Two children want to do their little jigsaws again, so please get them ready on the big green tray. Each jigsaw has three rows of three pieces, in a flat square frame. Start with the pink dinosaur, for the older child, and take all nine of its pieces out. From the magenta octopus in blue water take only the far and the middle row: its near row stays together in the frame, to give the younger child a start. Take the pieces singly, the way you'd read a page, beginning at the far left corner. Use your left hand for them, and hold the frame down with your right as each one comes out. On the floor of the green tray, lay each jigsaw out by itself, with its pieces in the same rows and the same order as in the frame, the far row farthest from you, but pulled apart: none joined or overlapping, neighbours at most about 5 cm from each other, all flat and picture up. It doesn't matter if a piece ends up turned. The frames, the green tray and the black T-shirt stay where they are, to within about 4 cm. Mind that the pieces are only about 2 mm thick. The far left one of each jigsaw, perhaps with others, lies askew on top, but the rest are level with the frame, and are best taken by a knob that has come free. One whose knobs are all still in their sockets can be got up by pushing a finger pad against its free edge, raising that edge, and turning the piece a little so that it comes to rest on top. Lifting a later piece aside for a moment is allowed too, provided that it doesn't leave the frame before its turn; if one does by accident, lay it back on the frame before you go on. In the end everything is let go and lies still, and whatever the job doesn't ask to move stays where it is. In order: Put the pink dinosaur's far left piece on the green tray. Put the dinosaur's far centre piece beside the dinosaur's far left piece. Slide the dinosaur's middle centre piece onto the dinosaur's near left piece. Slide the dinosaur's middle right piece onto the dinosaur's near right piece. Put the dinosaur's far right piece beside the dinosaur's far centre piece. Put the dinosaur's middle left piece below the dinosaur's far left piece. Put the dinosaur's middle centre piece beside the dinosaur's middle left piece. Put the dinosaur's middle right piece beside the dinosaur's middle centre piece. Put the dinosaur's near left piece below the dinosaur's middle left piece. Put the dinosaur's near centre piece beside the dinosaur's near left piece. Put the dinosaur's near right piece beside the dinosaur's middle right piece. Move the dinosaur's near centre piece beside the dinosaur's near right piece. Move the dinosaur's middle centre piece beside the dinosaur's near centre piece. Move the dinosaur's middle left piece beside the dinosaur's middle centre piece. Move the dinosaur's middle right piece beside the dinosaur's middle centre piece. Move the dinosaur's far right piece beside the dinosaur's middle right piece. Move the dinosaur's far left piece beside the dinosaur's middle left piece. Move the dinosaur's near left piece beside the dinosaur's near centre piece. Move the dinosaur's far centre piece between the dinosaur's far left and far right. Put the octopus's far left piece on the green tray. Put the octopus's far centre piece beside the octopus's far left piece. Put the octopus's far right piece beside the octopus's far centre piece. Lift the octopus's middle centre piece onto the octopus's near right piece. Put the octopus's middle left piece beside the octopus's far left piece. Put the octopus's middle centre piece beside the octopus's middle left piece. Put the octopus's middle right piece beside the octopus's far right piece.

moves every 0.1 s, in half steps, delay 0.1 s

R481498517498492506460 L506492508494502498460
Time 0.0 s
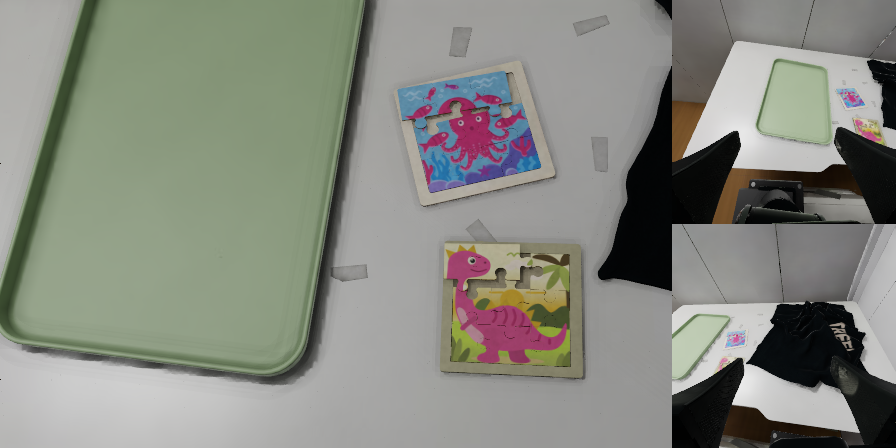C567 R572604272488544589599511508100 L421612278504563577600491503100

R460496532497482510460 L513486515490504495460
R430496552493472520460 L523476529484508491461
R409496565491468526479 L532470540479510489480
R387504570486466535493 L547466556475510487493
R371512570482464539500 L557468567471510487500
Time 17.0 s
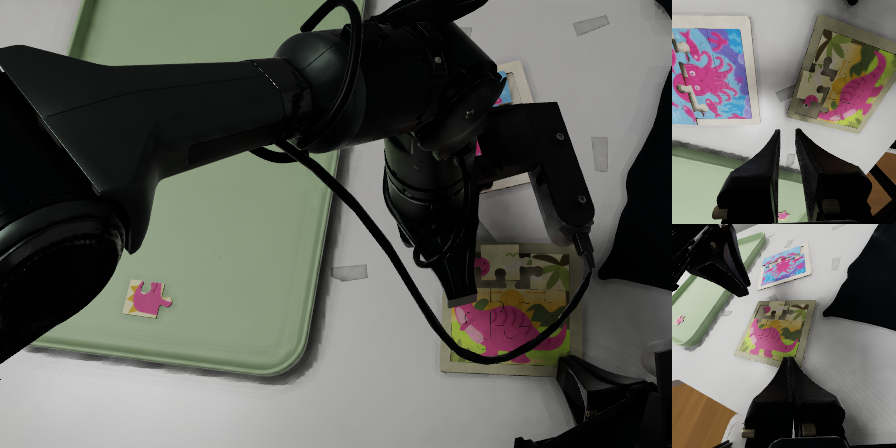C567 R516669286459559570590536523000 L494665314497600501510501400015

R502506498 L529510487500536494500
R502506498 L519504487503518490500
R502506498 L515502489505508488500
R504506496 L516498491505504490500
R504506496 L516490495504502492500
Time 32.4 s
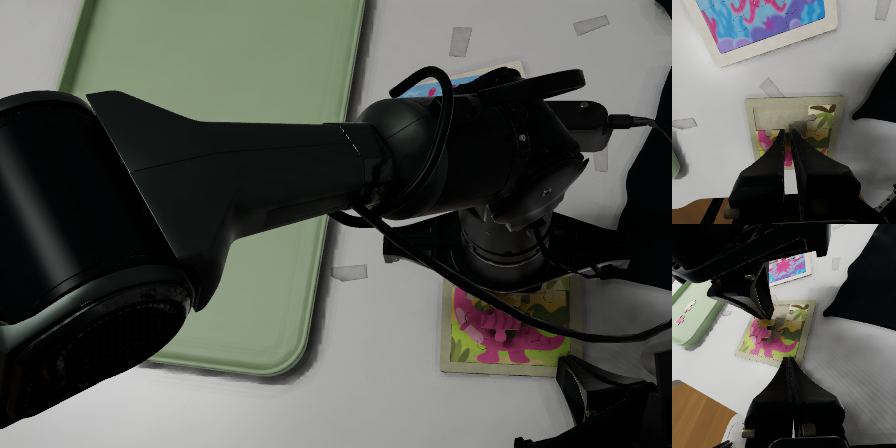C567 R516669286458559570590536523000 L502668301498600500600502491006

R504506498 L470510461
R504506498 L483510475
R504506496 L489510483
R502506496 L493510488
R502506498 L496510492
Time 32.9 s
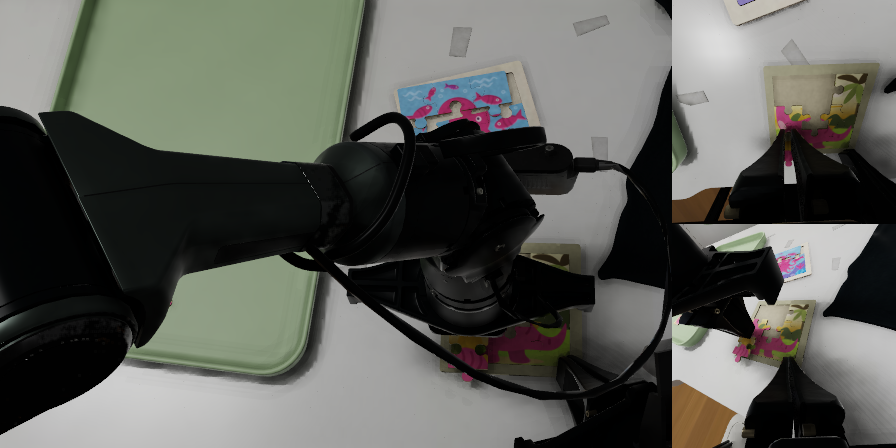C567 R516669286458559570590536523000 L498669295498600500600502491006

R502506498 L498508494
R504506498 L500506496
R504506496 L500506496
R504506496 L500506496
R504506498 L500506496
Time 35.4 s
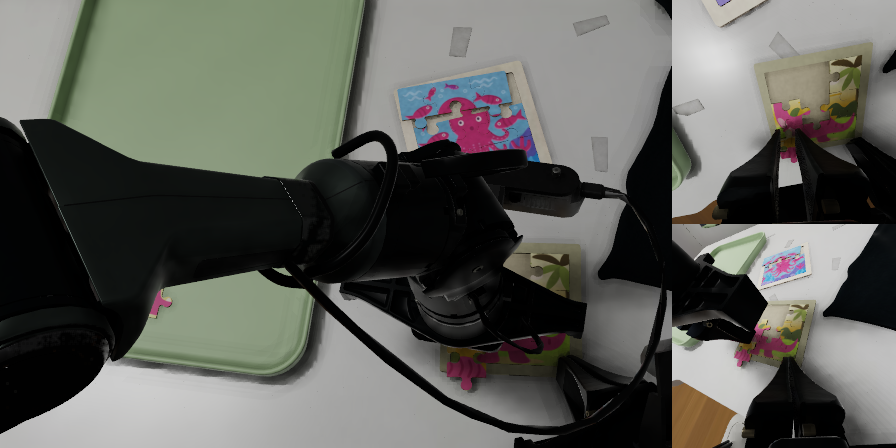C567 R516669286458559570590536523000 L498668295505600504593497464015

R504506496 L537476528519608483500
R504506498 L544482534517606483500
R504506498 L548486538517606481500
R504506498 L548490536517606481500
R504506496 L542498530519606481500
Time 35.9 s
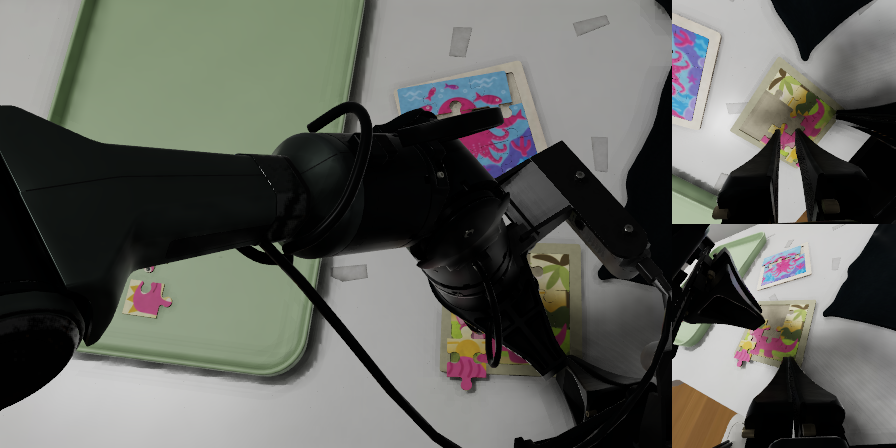C567 R516669286458559570590536523000 L505665301521598505540496409015

R502506496 L531500522515592483500
R502506498 L525500517513578485500
R502506498 L514506505509546488500
R504506498 L506512496506522492500
R504506496 L502516492504506492500
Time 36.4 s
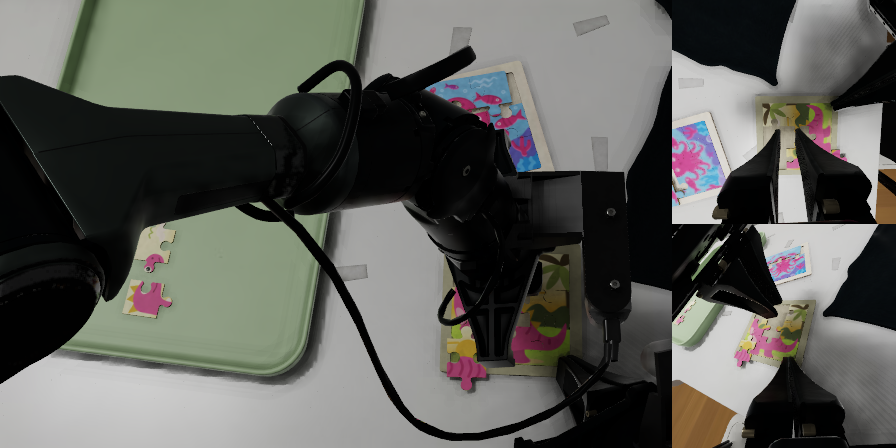C567 R516669286458559570590536523000 L509665304531595500492502400015

R504506496 L498516490502500492500
R504506498 L500510492
R504506498 L504502496
R504506498 L504498500
R502506496 L504498500
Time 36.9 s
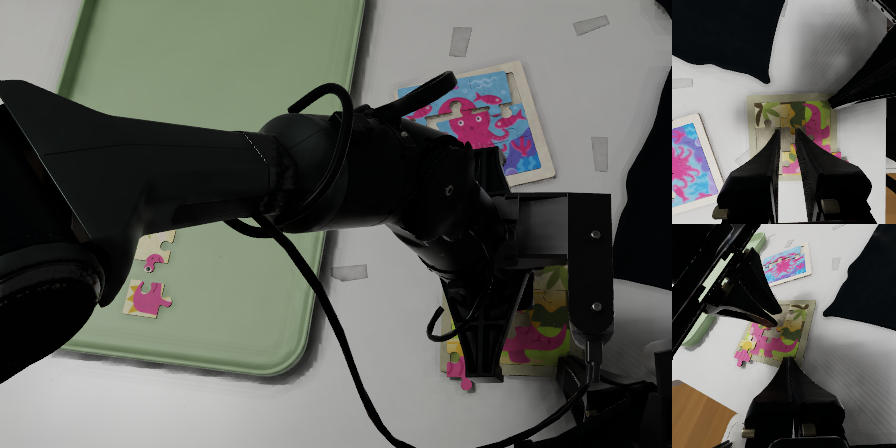C567 R516669286458559570590536523000 L508668302534594500492503400015

R502506496 L504498500
R504506498 L504498500
R504506498 L504498500
R504506498
R502506496
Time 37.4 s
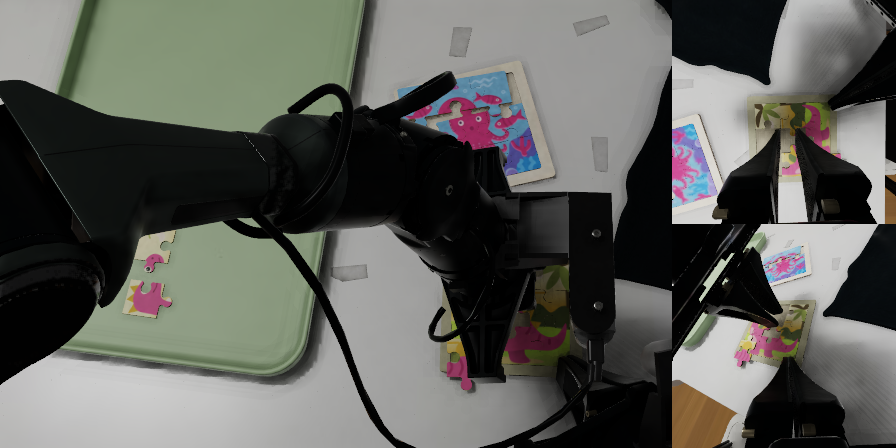C567 R516669286458559570590536523000 L509668302534594500493503400015

R502506496
R502506498
R504506498
R504506498
R504506496 L500502498
R504506496 L500508494
R502506498 L500510492
R502506498 L498512490
R502506498 L496516492
R504506496 L494520494
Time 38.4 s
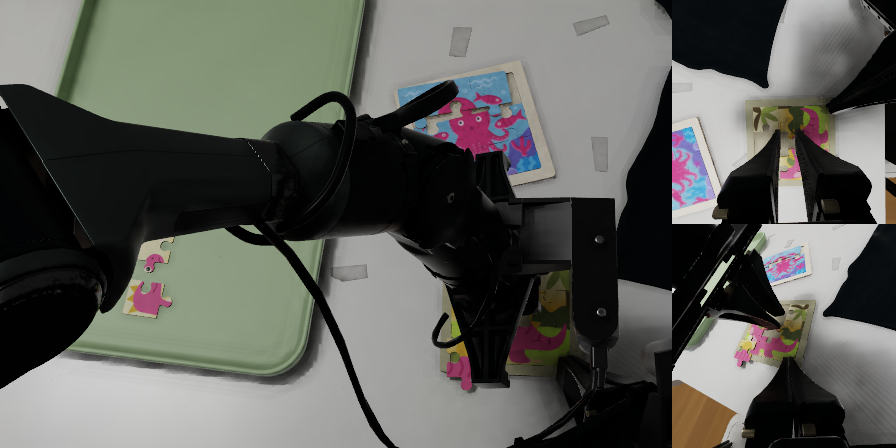C567 R516669286458559570590536523000 L510668301536593501492504400015

R504506496 L492526494498500504500
R504506498 L488532493496500508500
R504506498 L488526493496500506500
R504506498 L490520493496500506500
R504506496 L492514496498500504491
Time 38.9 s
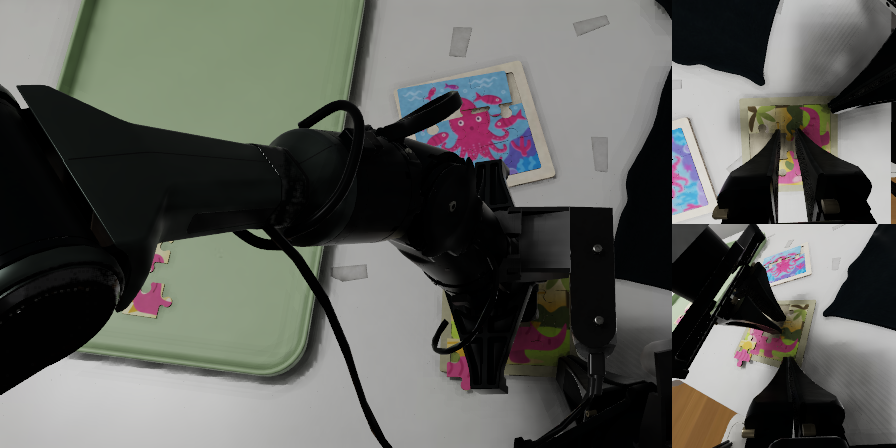C567 R516669286458559570590536523000 L509670301535594501492504400015

R502506496 L492512496498500504491
R502506498 L492512496
R504506498 L492512496
R504506498 L494512496
R504506498 L494512496
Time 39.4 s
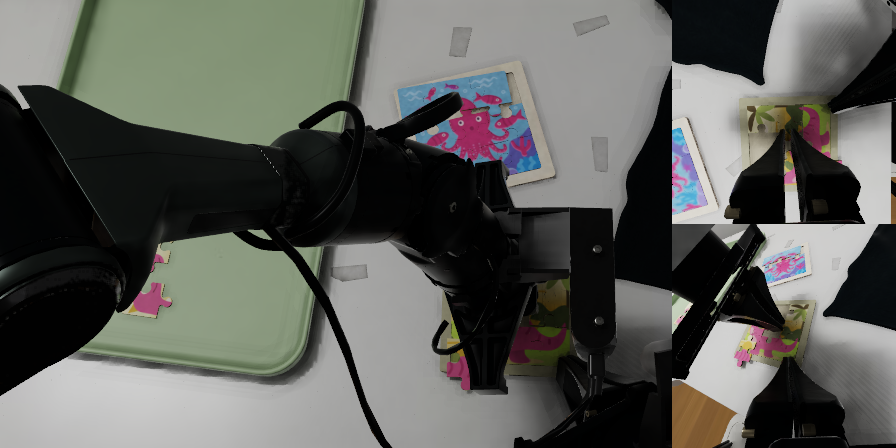C567 R516669286458559570590536523000 L509670301534594501492504400005

R502506496 L496498498498500502507
R502506496 L500486500500500500500
R504506498 L500484500
R504506498 L502480502
R504506498 L502482502
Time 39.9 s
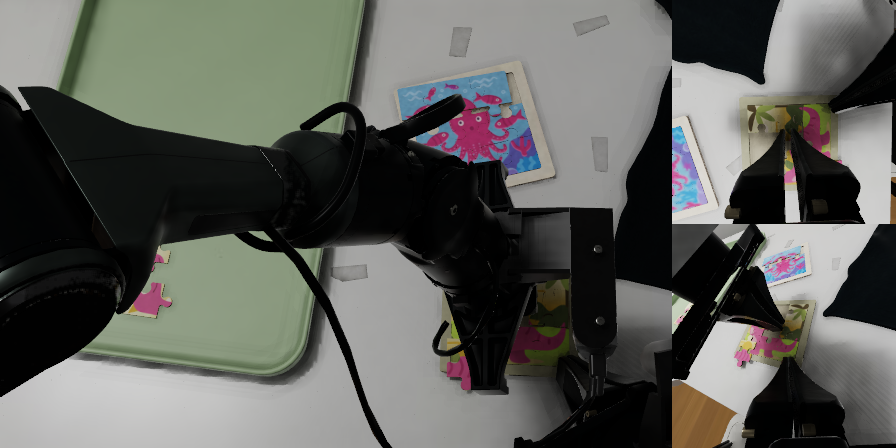C567 R516669286458559570590536523000 L509670301534594501493504400005

R502506498 L504482502
R502506496 L504482502
R504506496 L504482502
R504506498 L506482502
R504506498 L506482502
R502506498 L506484504
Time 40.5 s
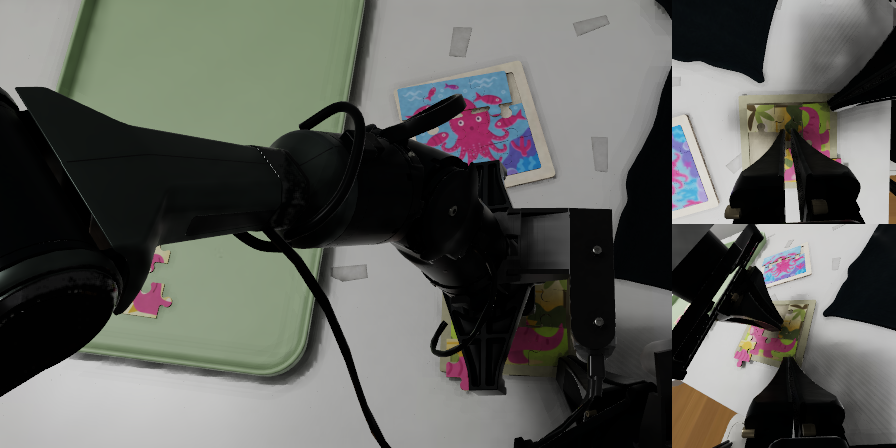C567 R516669286458559570590536523000 L509670301533594501492504400005

R502506496 L506488504
R504506498 L504492506
R504506498 L504494504
R504506498 L502496504
R502506496
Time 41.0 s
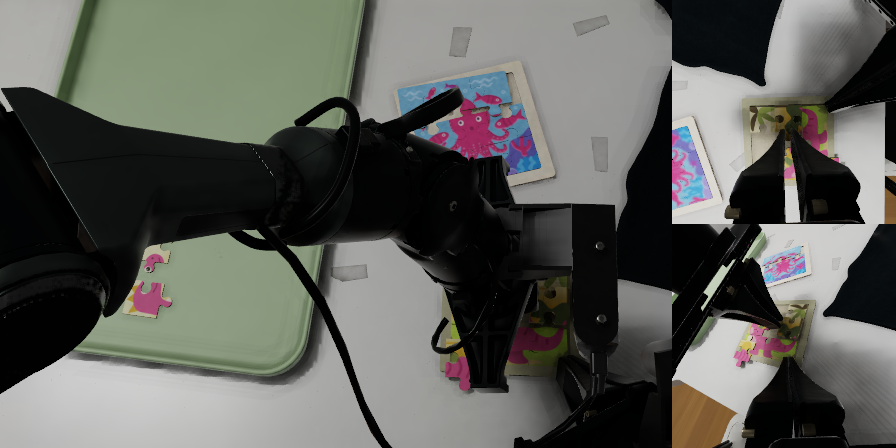C567 R516669286458559570590536523000 L509668301534594501492504400005

R504506498
R504506498
R504506498
R502506496
R502506496 L496500490
R504506498 L491498480
R504506498 L484500465
R504506498 L478506451
R502506496 L482510457
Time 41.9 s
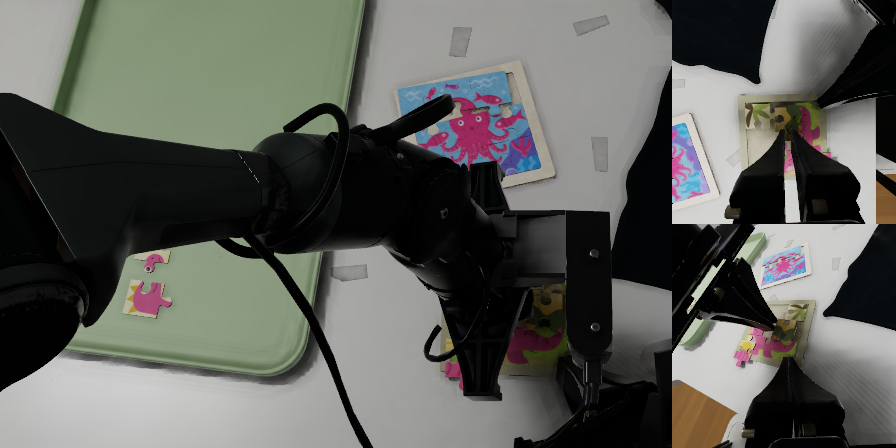C567 R516669286458559570590536523000 L507667297534594500492503400005

R502506496 L488510469
R504506498 L493510482
R504506498 L495510488
R504506498 L498508492
R502506498 L498508494
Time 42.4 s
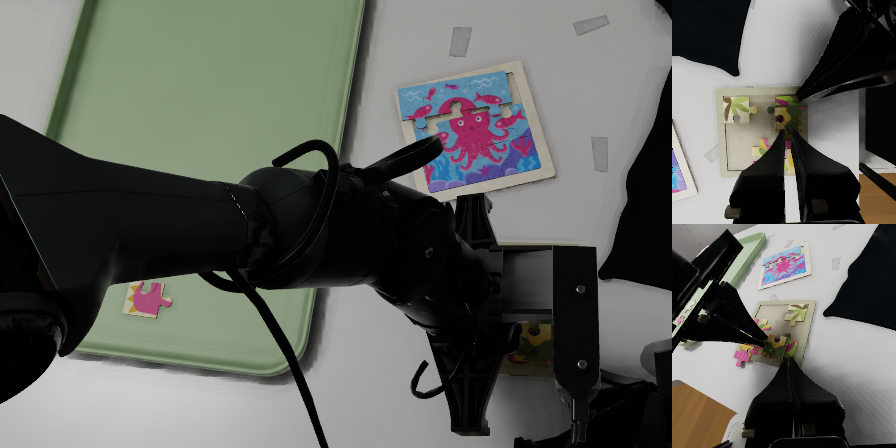C567 R516669286458559570590536523000 L506668293534594500493503400005

R504506496 L498506494
R504506496 L498506494
R504506498 L496506494
R502506498 L496506494
R502506498 L498506496
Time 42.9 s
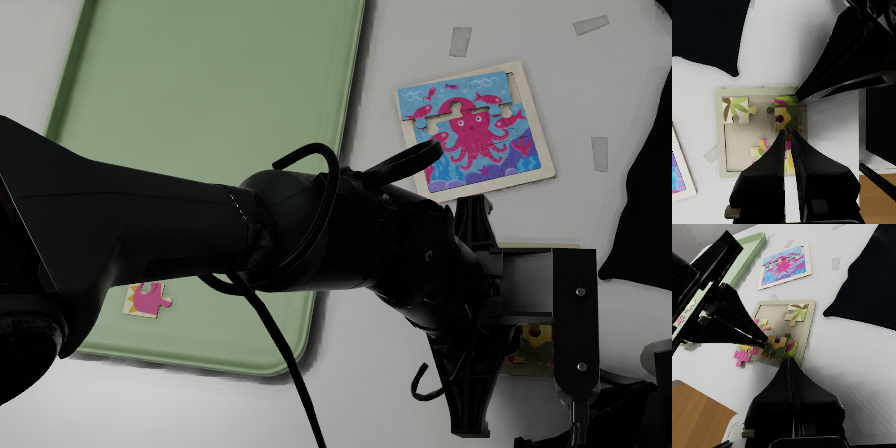C567 R516669286458559570590536523000 L505669293534594501493503400005

R504506498 L500504498
R504506496
R504506496
R504506498
R502506498
R502506498
R502506498 L498502498500500500514
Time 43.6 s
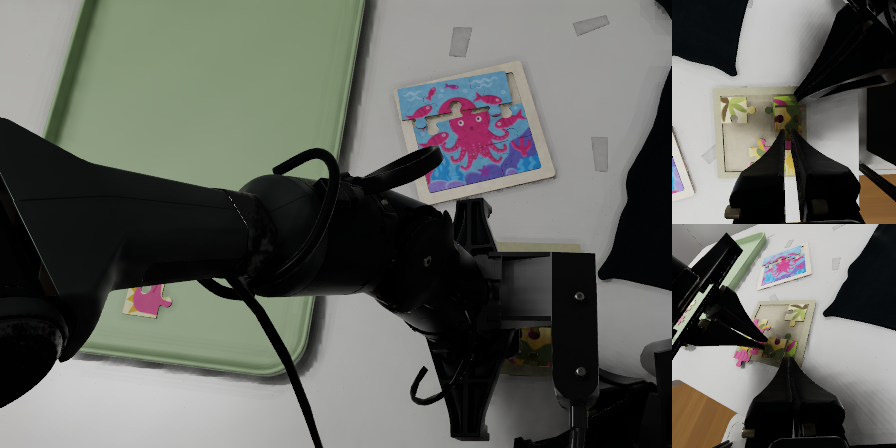C567 R516669286458559570590536523000 L506669293534594501493504400005

R504506498 L498502498500500500509
R504506496
R504506496
R504506498
R504506498
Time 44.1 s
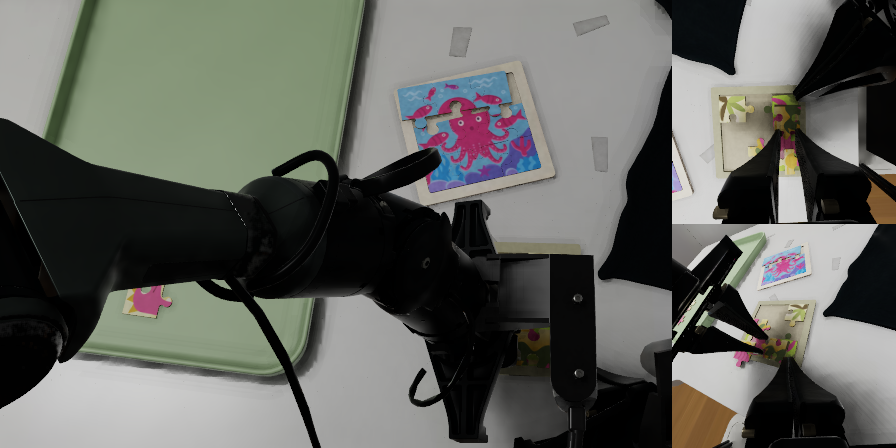C567 R516669286458559570590536523000 L505669293534594501493504400015

R504506498
R504506498 L498496504496482504500
R502506498 L494490508492466506500
R502506496 L491478524489434513500
R502506496 L494462538485414517500
R504506498 L507454562483398519500
R504506498 L518454579481392521500
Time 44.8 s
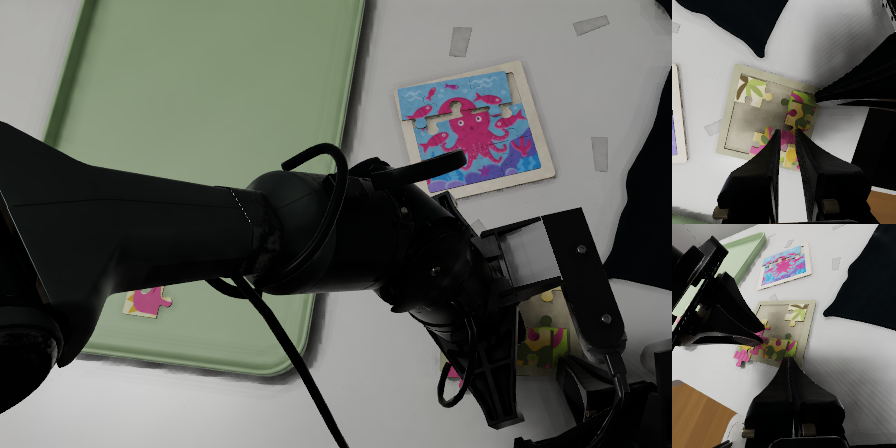C567 R516669286458559570590536523000 L505666297524597506536497407015

R504506498 L540476580481392523500
R502506496 L552500572479392525500
R502506496 L540516530479390525500
R504506498 L522520493479392527500
R504506498 L503512472483406523500
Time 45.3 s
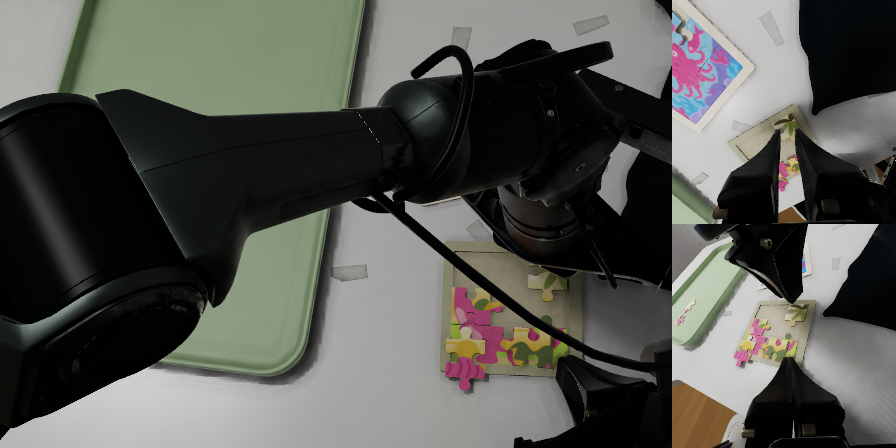C567 R516669286458559570590536523000 L515665307505600504591497458015

R504506498 L493504472487420521500
R504506498 L489504479493450510500
R504506496 L489508483498474504500
R502506496 L491510486502492498500
R502506498 L493508486504496496500
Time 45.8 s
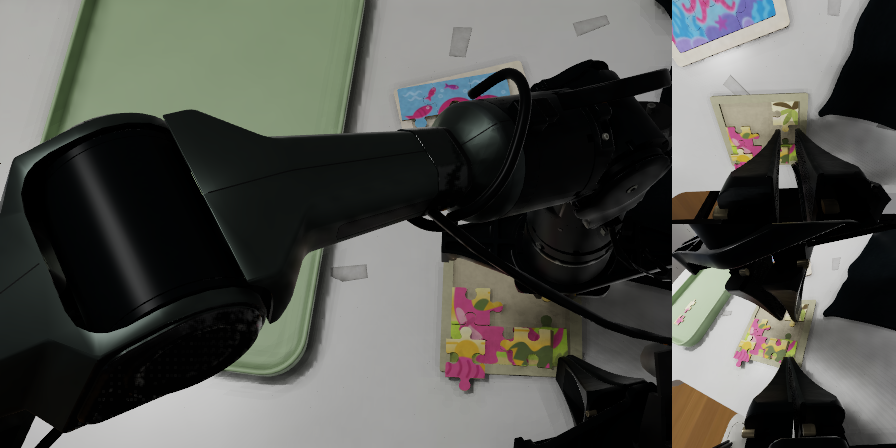C567 R516669286458559570590536523000 L513668300495600498599504490015

R504506498 L502498496504498494500
R504506498 L504492502504498494500
R504506498 L504490506
R502506496 L502490506
R502506496 L502490504
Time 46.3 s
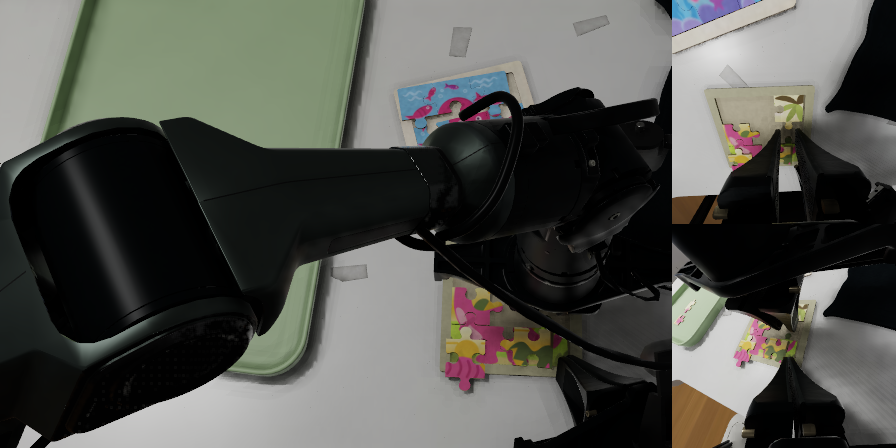C567 R516669286458559570590536523000 L513669299498600500600502491015

R504506498 L502490504
R504506498 L502492504
R504506498 L500496504
R504506496
R504506496
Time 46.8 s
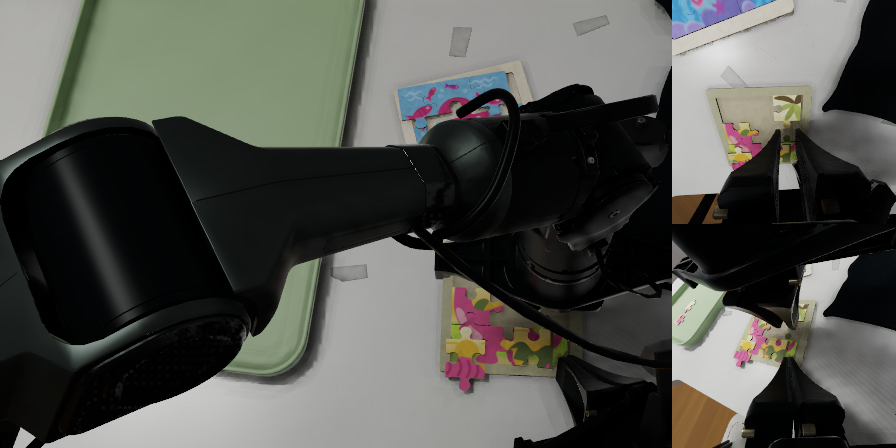C567 R516669286458559570590536523000 L513668300499600500600501492015

R504506498
R502506498
R502506498
R502506498 L498504500
R504506498 L496508498
R504506496 L496510498
R504506496 L496510496
R504506498 L498512498
R504506498 L498516498
R504506498 L496520496498500502500
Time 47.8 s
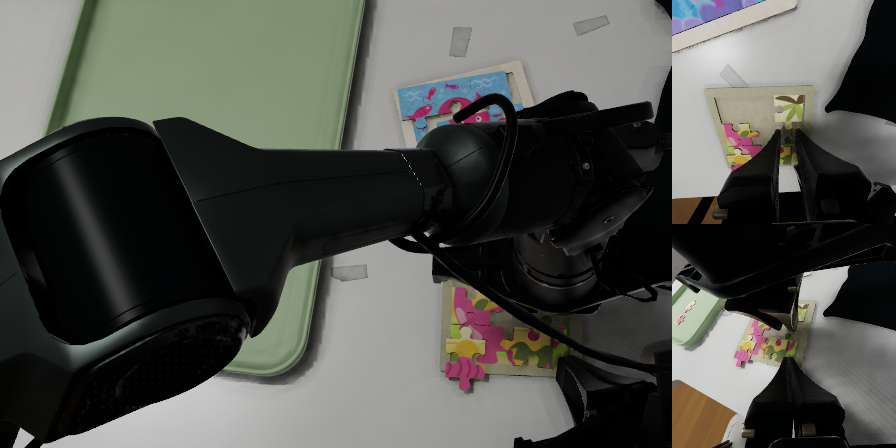C567 R516669286458559570590536523000 L513669299500600500600500492015

R502506498 L492526494498500506500
R502506498 L492524494496500506500
R502506498 L492522496498500506500
R504506496 L496516496498502504491
R504506496 L496512496498502504491
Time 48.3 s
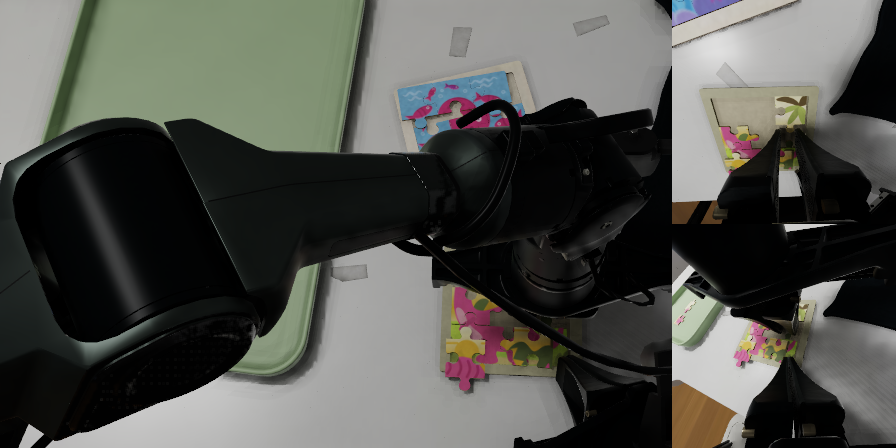C567 R516669286458559570590536523000 L513671299499600500600501492008

R504506498 L496512496
R504506498 L496512496
R504506498 L496510496
R502506498 L498510498
R502506498 L500498498500500500506
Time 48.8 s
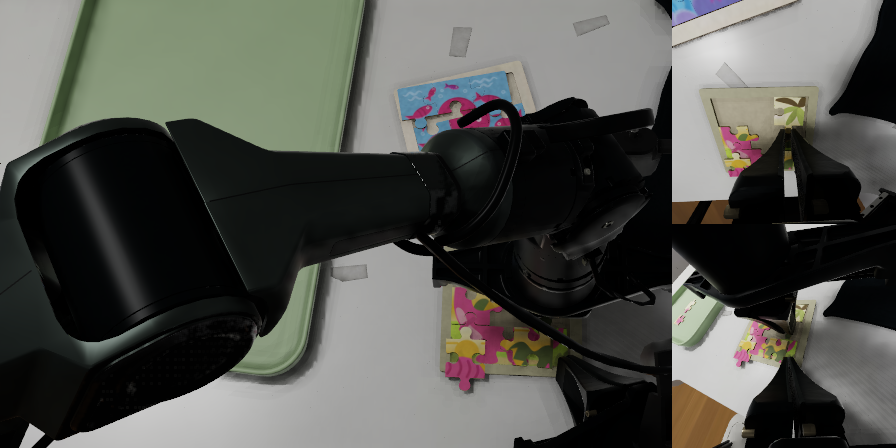C567 R516669286458559570590536523000 L513671299498600500600502492006

R504506496 L502486500
R504506496 L498476508
R504506498 L493466514
R502506498 L497468516
R504506498 L499472512
R504506498 L505472512504500494500
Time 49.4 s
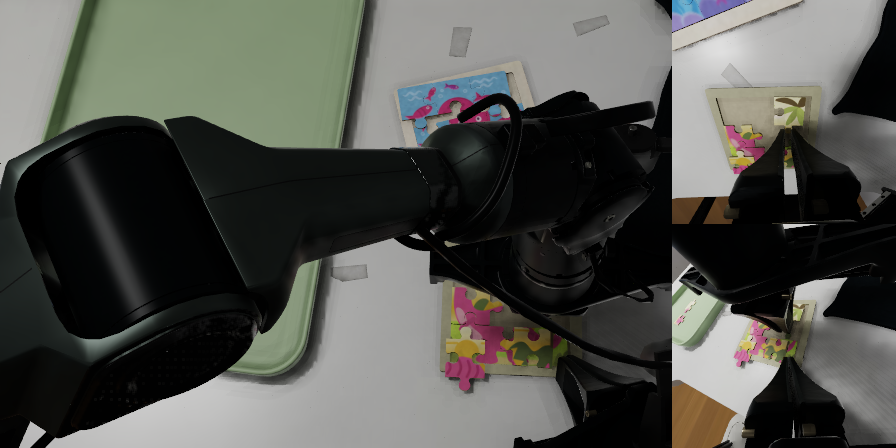C567 R516669286458559570590536523000 L512670300496600499600503492006

R504506496 L506474510504500494500
R502506496 L506476508504500494500
R502506498 L504478508
R504506498 L502482506
R504506498 L500490504
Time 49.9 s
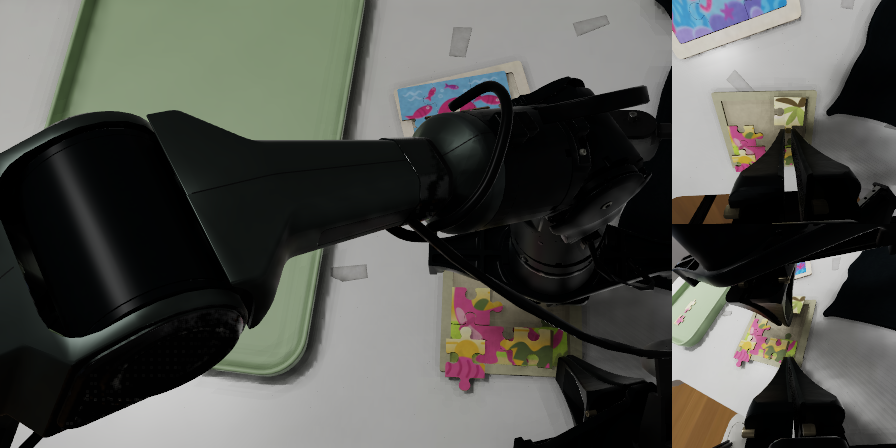C567 R516669286458559570590536523000 L512667301499600500600501492006

R504506498
R504506496
R504506496
R502506498
R502506498
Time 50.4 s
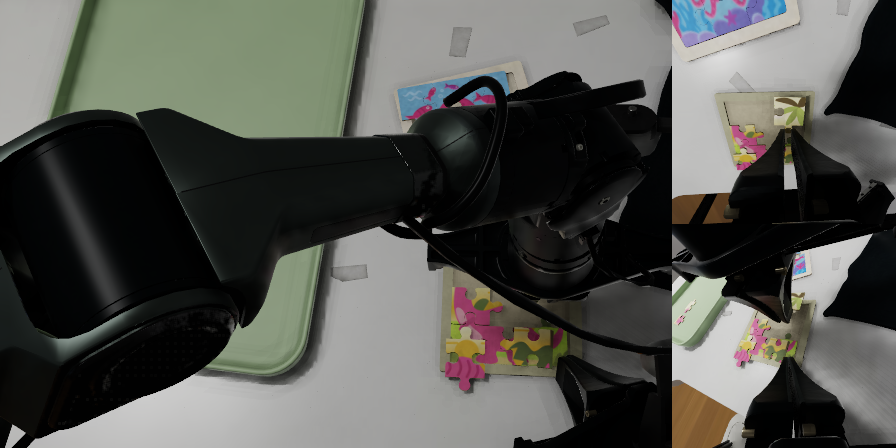C567 R516669286458559570590536523000 L512667301499600500600501492006

R504506498
R504506498 L482488505500486500500
R504506498 L467478512500472500500
R502506496 L431470525500448500500
R504506496 L404466539500430500500
R504506498 L372472550500418500500
R504506498 L355478557502414498500
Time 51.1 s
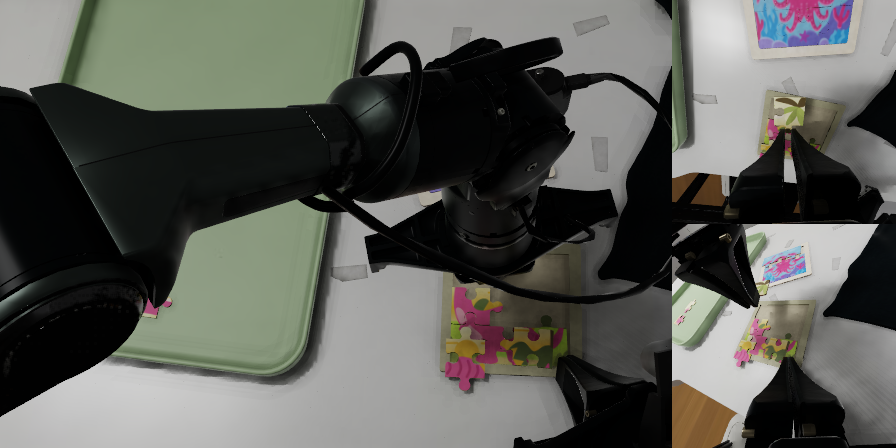C567 R516669286458559570590536523000 L496660306497600499596503526006

R502506498 L345490562502414498500
R502506498 L343498564502416498500
R504506496 L343510564502416498500
R504506496 L343516562502416498500
R504506498 L361530555502416498500
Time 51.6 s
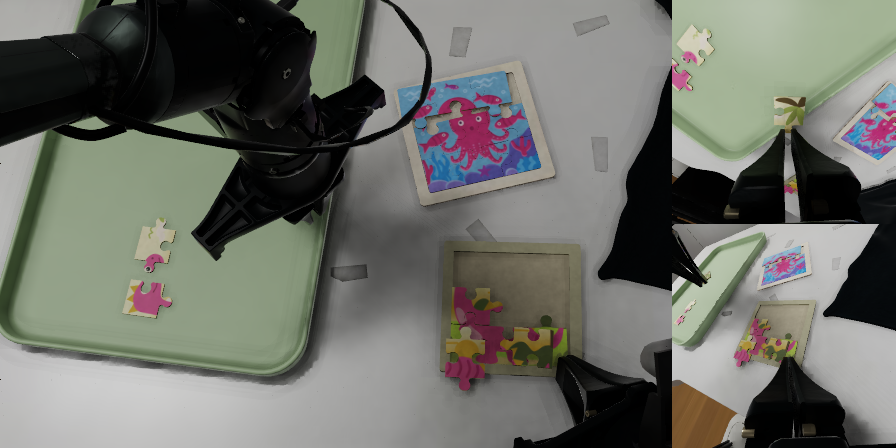C567 R516669286458559570590536523000 L462660318497600499564503577006

R504506498 L378540548502416498500
R504506498 L418544534502426498500
R502506498 L447548523500434500500
R502506498 L474544509500454500500
R504506496 L488538503500470500500
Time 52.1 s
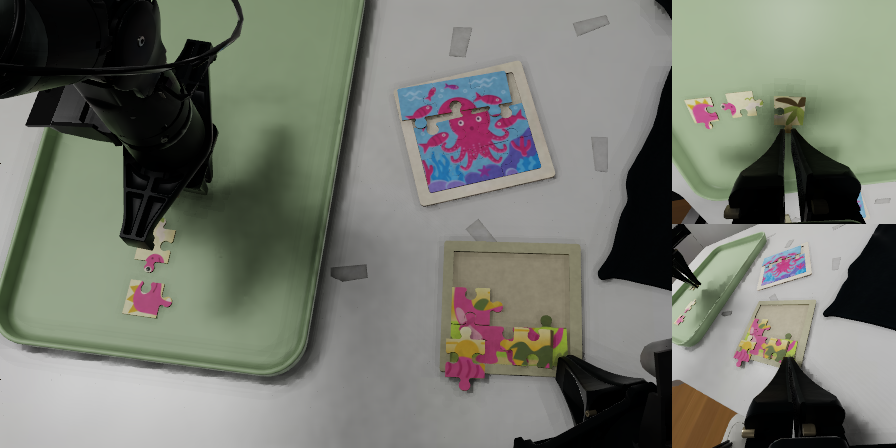C567 R516669286458559570590536523000 L445667326498600500519501598006

R504506496 L496526500498486500500
R504506498 L500518500498492500500
R502506498 L500512498
R504506498 L502510500
R504506496 L502510500
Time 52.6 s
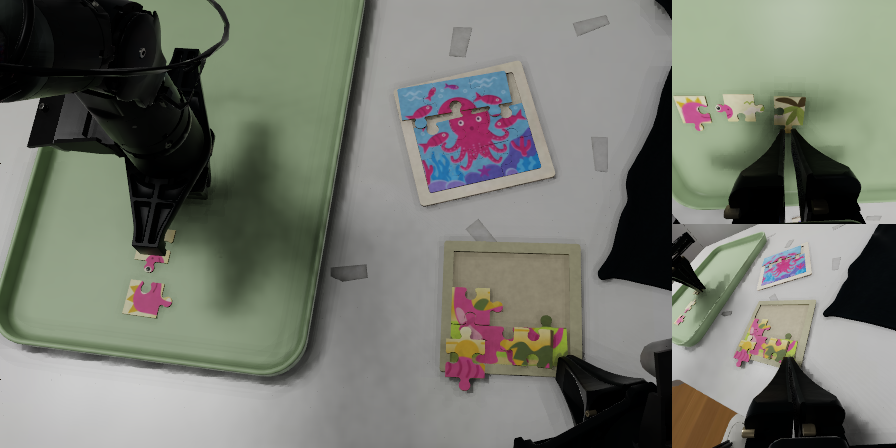C567 R516669286458559570590536523000 L445669326498600500514501599006

R504506496 L502510500
R502506498 L500508500
R502506498
R504506498
R504506498
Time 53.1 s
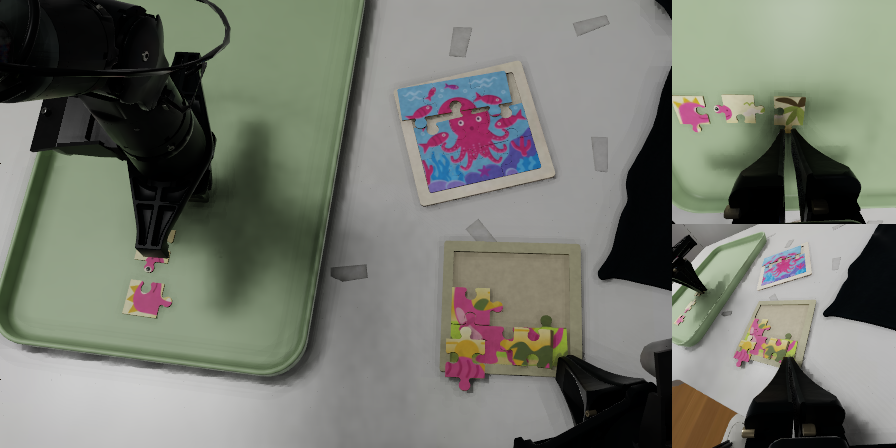C567 R516669286458559570590536523000 L445670326498600499513501599006

R504506498
R504506498
R504506496
R502506496 L500498500500500500514
R502506498 L500498500500500500509
R504506498
R504506498
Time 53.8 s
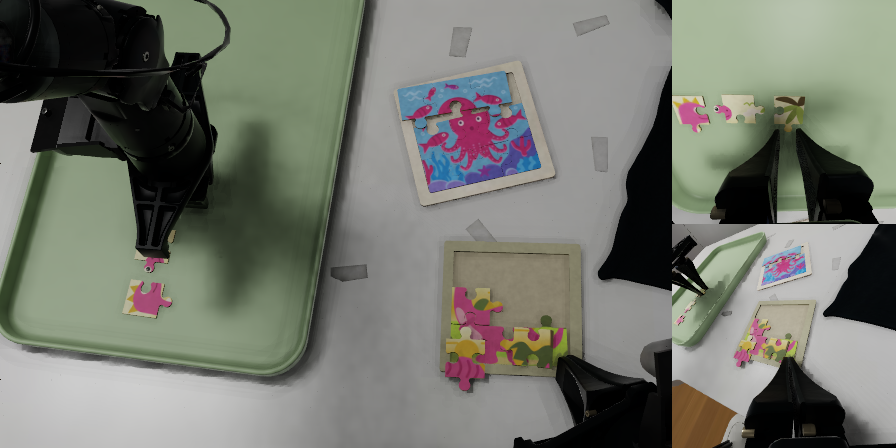C567 R516669286458559570590536523000 L445670326498600499513501599015

R504506498
R504506498
R504506496
R502506496 L502490500502518500500
R502506498 L504480500504534500500
R502506498 L518466497508566500530
R504506498 L530458493510588502530
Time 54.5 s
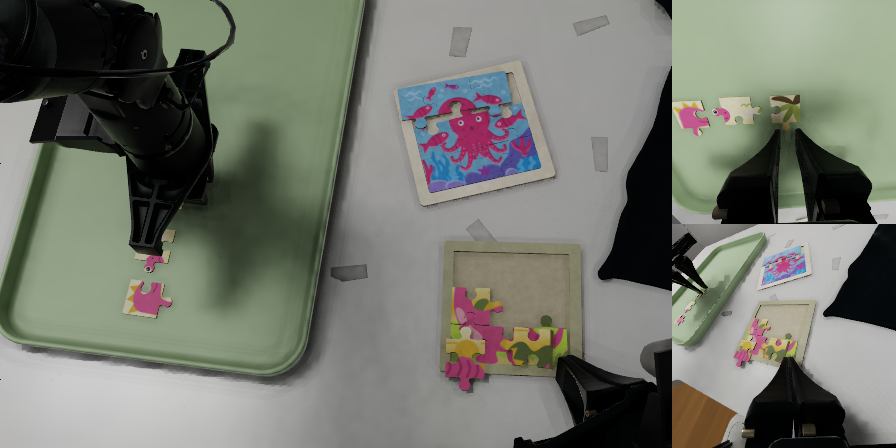C567 R516669286458559570590536523000 L445668327499600502527498596029

R504506498 L551458479510602502515
R504506496 L565462471508606504500
R504506496 L574470464508608504500
R504506498 L576476462508606504500
R504506498 L578482462510606503500
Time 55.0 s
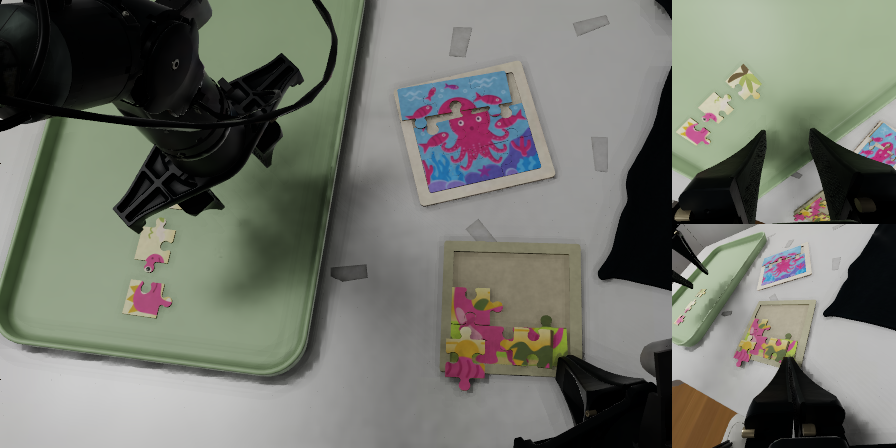C567 R516669286458559570590536523000 L458661323503600510584493553044

R502506498 L580484464510606503500
R502506498 L580488464510606503500
R504506498 L582490466510606502500
R504506496 L587490470512606499500
R504506496 L591494471512606499500
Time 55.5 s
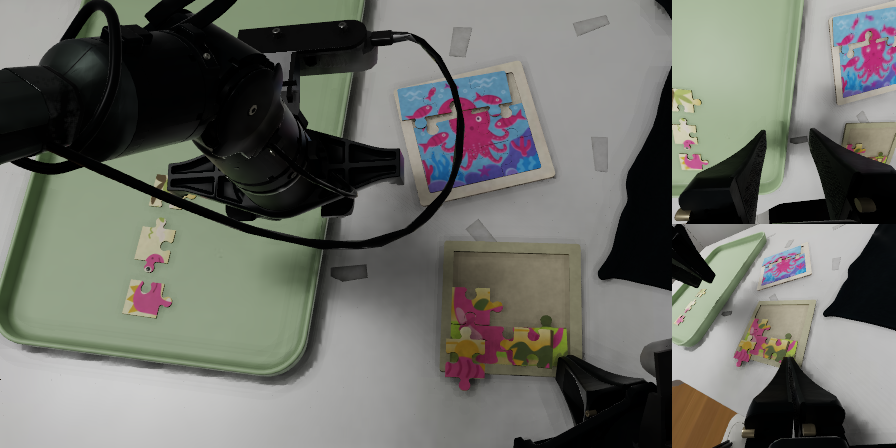C567 R516669286458559570590536523000 L472659316508599511598494481044

R502506498 L591500469512606499500
R504506498 L591502469512604499500
R504506498 L588506468508604502500
R504506498 L586508466506604504500
R502506496 L582514460504606506500
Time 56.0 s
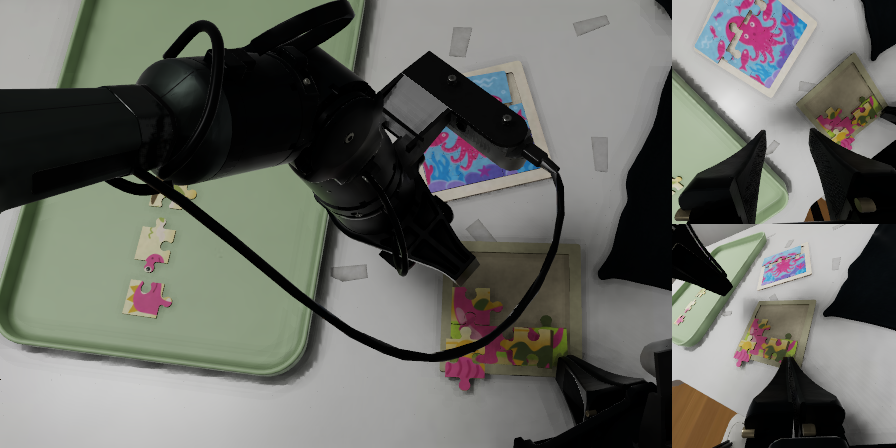C567 R516669286458559570590536523000 L490660312516598509559498420044

R502506496 L578518454502606508500
R504506498 L564520455500594506500
R504506498 L552522457500582506500
R504506498 L532520466500556500500
R504506498 L521518473502536496500
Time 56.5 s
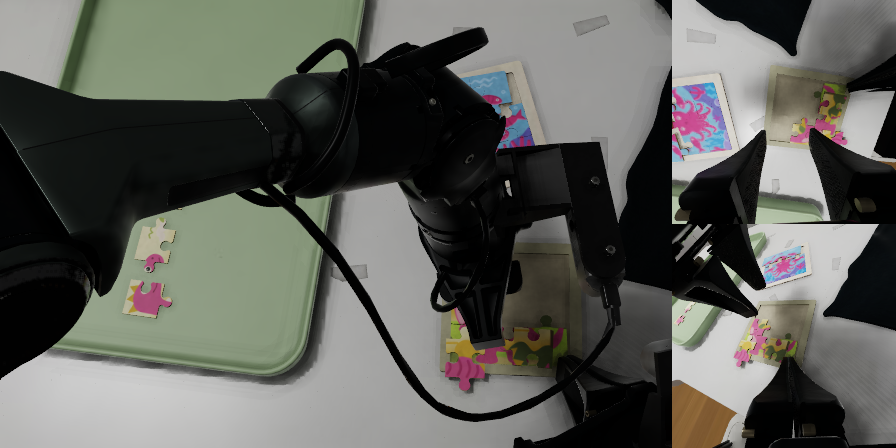C567 R516669286458559570590536523000 L503664305515599501501501400044

R504506498 L513512481504518492500
R502506496 L507512484505510490500
R502506496 L505508488504504492500
R502506498 L506502492502504494500
R504506498 L508494494
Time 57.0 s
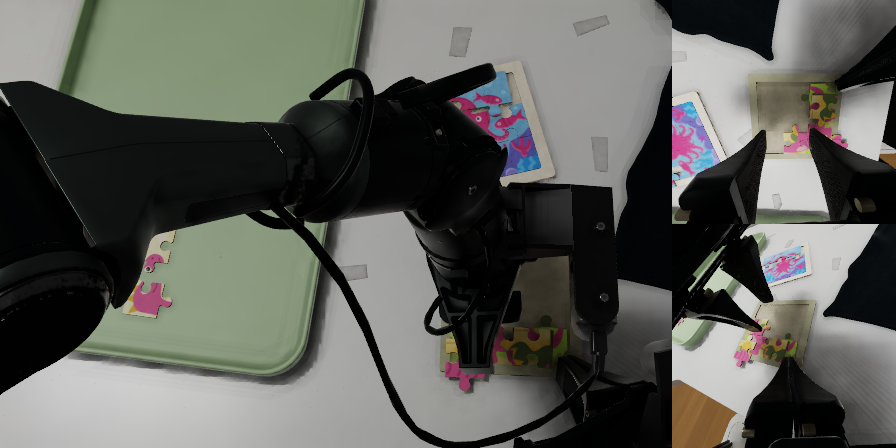C567 R516669286458559570590536523000 L504667303519598501494502400044

R504506498 L506494494
R504506498 L504494494
R504506498 L504494494
R504506496 L504496496
R504506496 L504496498
